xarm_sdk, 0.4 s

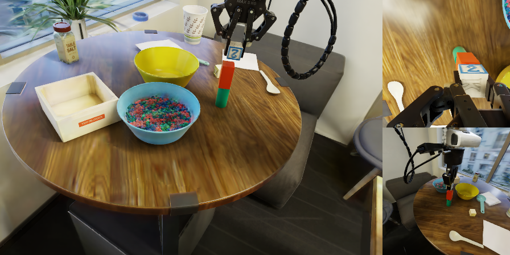R 606 -13 155, 1 2 -100, 88 48 2, 30. Camera 423 516 397, 34 -67 -66, -85 -52 10
arm.set_servo_cartesian([606.3, -12.5, 154.7, 178.7, -0.7, 118.5])
arm.set_gripper_position(297)

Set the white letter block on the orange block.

arm.set_servo_cartesian([613.3, -12.1, 147.6, 180.0, 0.3, 116.6])
arm.set_gripper_position(0)
